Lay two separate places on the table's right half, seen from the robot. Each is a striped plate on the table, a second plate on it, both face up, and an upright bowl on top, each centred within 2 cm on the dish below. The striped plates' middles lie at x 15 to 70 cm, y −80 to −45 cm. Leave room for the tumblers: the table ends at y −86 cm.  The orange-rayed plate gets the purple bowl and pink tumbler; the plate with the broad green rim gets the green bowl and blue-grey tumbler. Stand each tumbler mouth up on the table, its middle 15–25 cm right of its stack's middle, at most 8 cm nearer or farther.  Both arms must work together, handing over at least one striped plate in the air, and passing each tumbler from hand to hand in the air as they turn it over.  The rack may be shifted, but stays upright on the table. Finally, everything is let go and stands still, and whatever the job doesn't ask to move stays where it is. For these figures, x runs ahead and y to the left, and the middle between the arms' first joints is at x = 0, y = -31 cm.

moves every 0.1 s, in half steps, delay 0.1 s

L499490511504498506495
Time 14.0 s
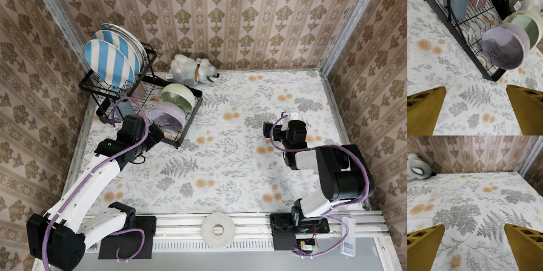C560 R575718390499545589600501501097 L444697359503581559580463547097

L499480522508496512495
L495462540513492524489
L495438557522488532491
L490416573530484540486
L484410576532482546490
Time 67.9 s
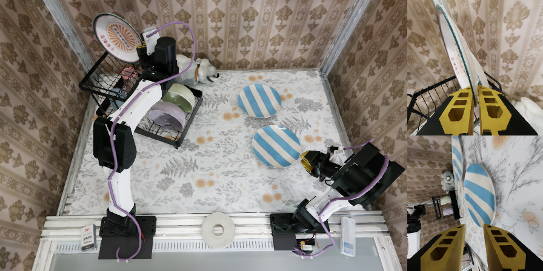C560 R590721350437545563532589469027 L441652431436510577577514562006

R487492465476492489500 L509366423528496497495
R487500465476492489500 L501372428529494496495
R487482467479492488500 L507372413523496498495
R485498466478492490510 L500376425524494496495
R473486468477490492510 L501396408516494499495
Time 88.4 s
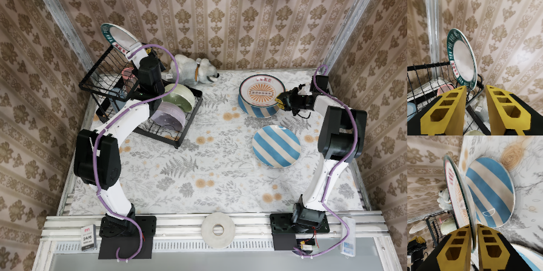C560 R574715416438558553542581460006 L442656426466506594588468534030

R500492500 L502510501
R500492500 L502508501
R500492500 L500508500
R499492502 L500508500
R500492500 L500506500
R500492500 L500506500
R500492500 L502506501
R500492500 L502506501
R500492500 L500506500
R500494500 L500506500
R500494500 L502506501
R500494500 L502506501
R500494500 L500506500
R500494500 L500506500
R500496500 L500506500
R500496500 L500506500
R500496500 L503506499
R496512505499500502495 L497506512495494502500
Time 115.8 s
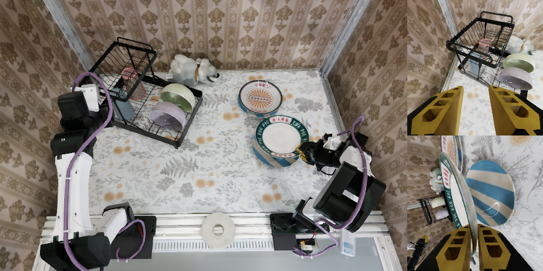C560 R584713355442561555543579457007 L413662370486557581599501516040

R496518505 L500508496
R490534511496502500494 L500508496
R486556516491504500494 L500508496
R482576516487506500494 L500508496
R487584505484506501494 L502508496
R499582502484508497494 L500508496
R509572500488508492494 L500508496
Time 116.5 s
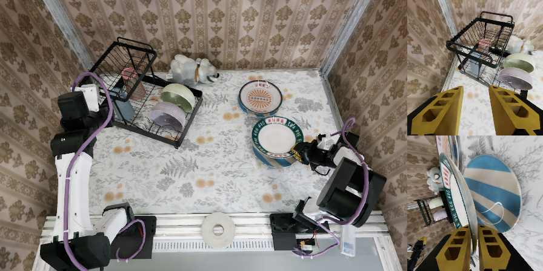C560 R581719358441560554542580456007 L413662370486557581599501516040

R508570497489508490494 L500508496
R506566492488506492494 L502508496
R503566488486506491494 L500508496
R504558486486504491494 L500508496
R505550485486504491494 L500508496
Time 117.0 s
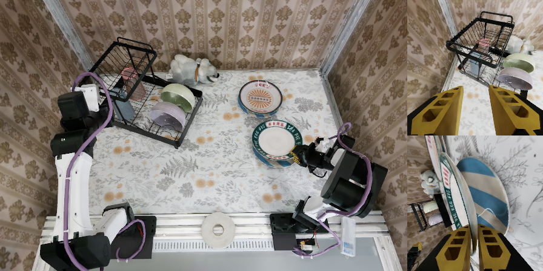C560 R583727358444563554543578453007 L413662370486557581599501516040

R503546484485504491514 L502508496
R505546480485506491511 L502508496
R504548478482506492508 L500508496
R504552473477506492500 L500508496
R512552459475506488500 L500508496
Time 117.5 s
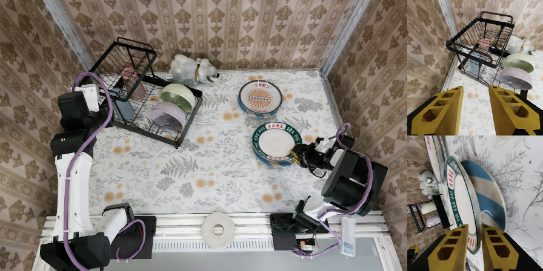C560 R583727359445563555544578454018 L413662370486557581599501516040

R524552447471504486500 L500508496
R533548434468502483500 L500508496
R541544426465502479500 L502508496
R533508434475494477505 L502508496
R523474440484486477505 L500508496
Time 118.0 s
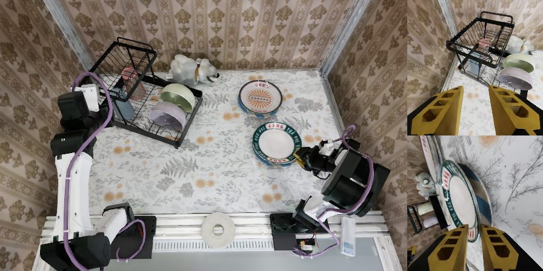C560 R588727354448567553546574452019 L413662370486557581599501516040

R511440448495478473507 L500508496
R498428448497474474500 L500508496
R466442449498472475507 L500508496
R444458454499470478505 L500508496
R426480461500472476507 L500508496
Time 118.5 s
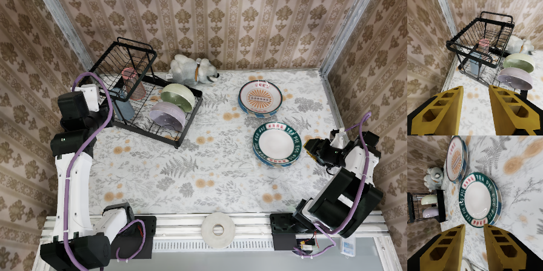C560 R589706353452565559565571474030 L413662370486557581599501516040

R421490474501472474505 L502508496
R448508480496484480500 L502508496
R458518487494492480505 L500508496
R458522491496494476505 L500508496
R469528495496498476500 L500508496
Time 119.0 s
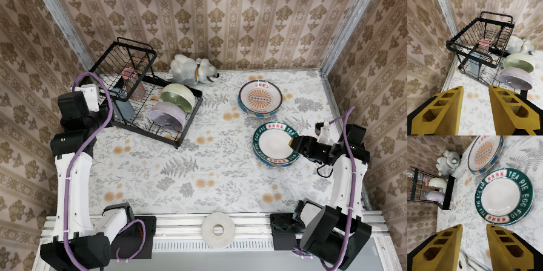C560 R573696352446562557574567498038 L413662370486557581599501516040

R475526502500500471505 L502508496
R477526511504504469505 L500508496
R487532514501506470500 L500508496
R486524520507508466506 L500508496
R486520529512508464506 L500508496
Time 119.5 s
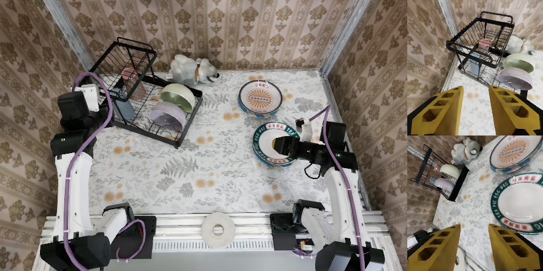C560 R559690351441559555578559520045 L413662370486557581599501516040

R493522530509510467500 L500508496
R492510536516512466505 L500508496
R487500542524512463505 L502508496
R495500544522514466500 L502508496
R490488550529514465500 L500508496
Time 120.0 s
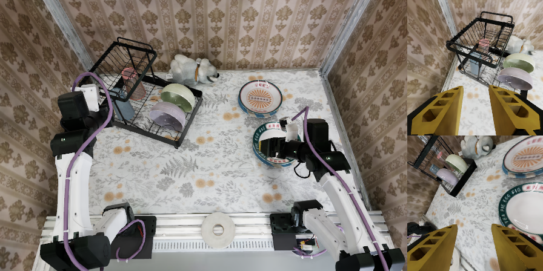C560 R546688349439560551579546540054 L413662370486557581599501516040

R488482558537514464500 L500508496
R470480559541508459505 L500508496
R466482564544508457505 L500508496
R470490570547510456500 L500508496
R471494572548512454500 L500508496
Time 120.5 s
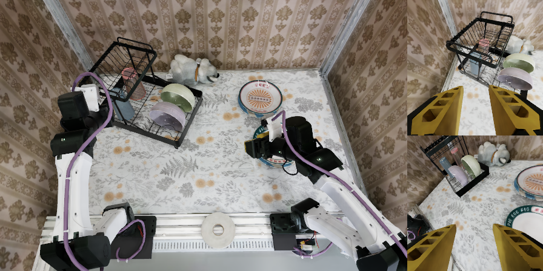C560 R533682351440558554577526558058 L413662370486557581599501516040

R473494571552514454500 L500508496
R472490571554514455500 L500508496
R472486571558514456500 L500508496
R472486571558514456500 L500508496
R468486569558512456500 L500508496
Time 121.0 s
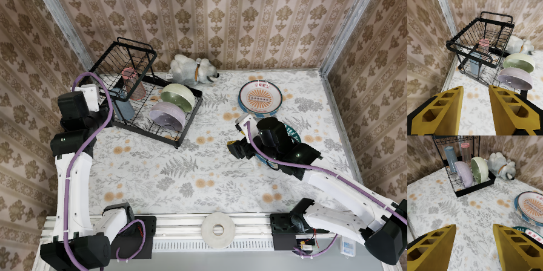C560 R520683354444557560570494571058 L413662370486557581599501516040

R466484568557512458500 L500508496
R465484565557512458500 L500508496
R464484563559510459500 L500508496
R462484562558510461500 L502508496
R461484561558510461500 L500508496
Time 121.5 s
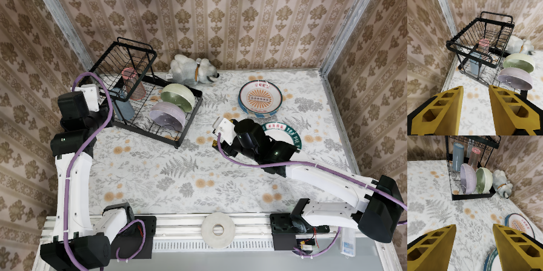C560 R509682357447553566557465574058 L413662370486557581599501516040

R459484560556510460500 L500506496
R457486559556510460500 L500506496
R457492559556512460500 L502506496
R457500559554514459500 L502508496
R457506559553514458500 L500508496
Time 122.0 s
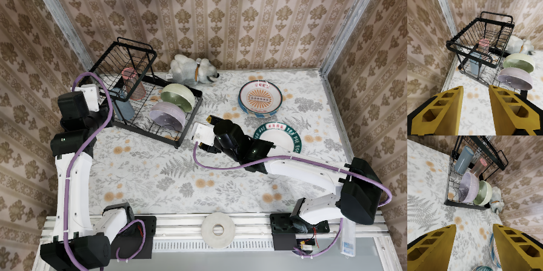C560 R495681362448547571536436568058 L413662370486557581599501516040

R456508561553516458500 L500508496
R458510562553518458500 L500508496
R456514561553518456500 L500508496
R457518559552518456500 L500508496
R458520558552518456500 L500508496
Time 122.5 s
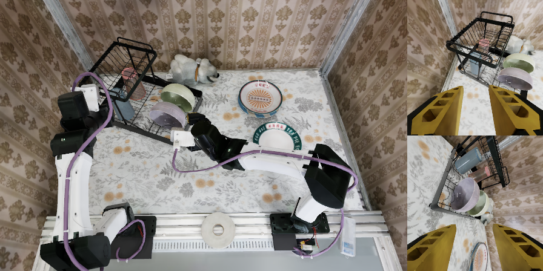C560 R478685369451540577508414550058 L413662370486557581599501516040

R459522556549520457500 L502506496
R459524554549520457500 L502506496
R463526551548520458500 L500508496
R471526548545522461500 L500508496
R485526542538524467500 L500506496
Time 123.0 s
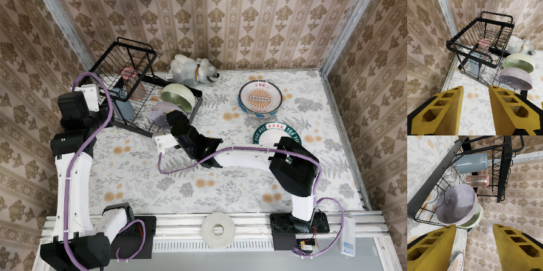C560 R465688375453533582485406530058 L413662370486557581599501516040

R494522537532524473500 L502506496
R500522533528526478500 L500508496
R504524530525526481500 L500508496
R505530527521526483500 L500508496
R511534523518526484500 L500506496
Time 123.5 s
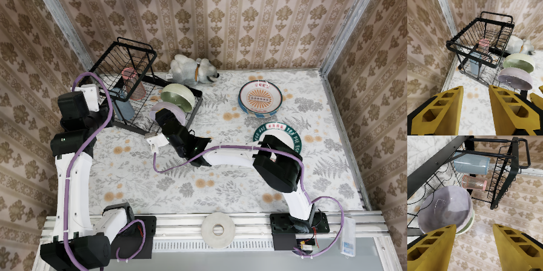C560 R458688379453527584470406514058 L413662370486557581599501516040

R512534521518528486500 L500508496
R512534521517528488500 L500506496
R511534523516528490500 L500506496
R517534521513528491500 L500506496
R522534519511530494500 L500506496
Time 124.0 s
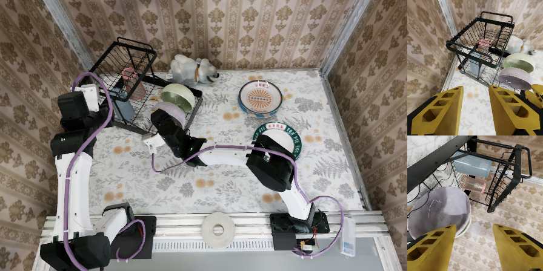C560 R454689380453525585464407507058 L413662370486557581599501516040

R527532517509530495500 L502508496
R528532515508530497500 L502506496
R528532515507530499500 L500506496
R528532515507530499500 L500506496
R528532515507530499500 L500506496
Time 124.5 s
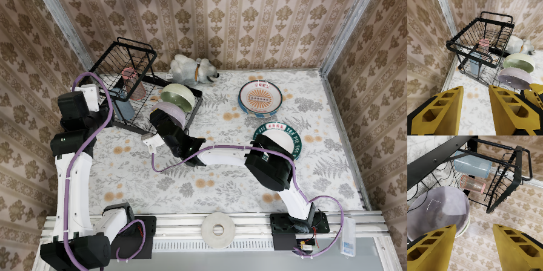C560 R454689380453524585463407506058 L413662370486557581599501516040

R528534515505530498500 L502506496
R528534515505530498500 L500506496
R528534515505530498500 L500506496
R528536515505530498500 L500506496
R529536514505530498500 L502506496
R529536514505530498500 L502506496
R530536516505530498500 L500506496
R500500500500500500500 L500506496
L500506496
R505502503 L500506496
R518502508502514501500 L500508496
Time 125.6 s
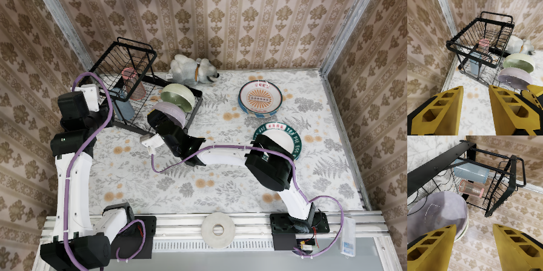C560 R451689378446525581462407504058 L413662370486557581599501516040

R525502514504520500500 L500506496
R528500515504522500500 L502506496
R529500518504524500500 L500506496
R531500519504524502500 L500506496
R531498519504526502500 L500506496
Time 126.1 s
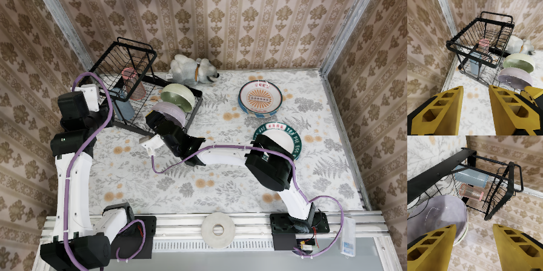C560 R450689378445526579462408504058 L413662370486557581599501516040

R531500519504526502500 L502506496
R534504531506532501500 L502506496
R538510546508538502500 L500506496
R543520564511546501500 L500506496
R546540577510554498500 L499506497
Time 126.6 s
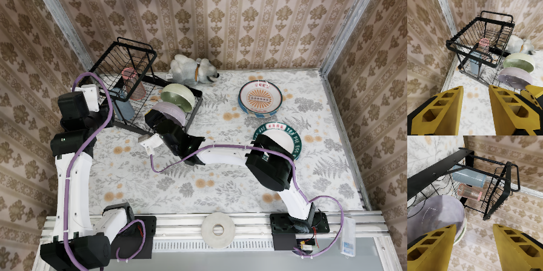C560 R449686378444524580463407503058 L413662370486557581599501516040

R552562593510560493500 L500506496
R556576599511564492500 L500504496
R551570594508556493500 L502504496
R544558586509548495500 L502506496
R538548575506542496500 L499504497
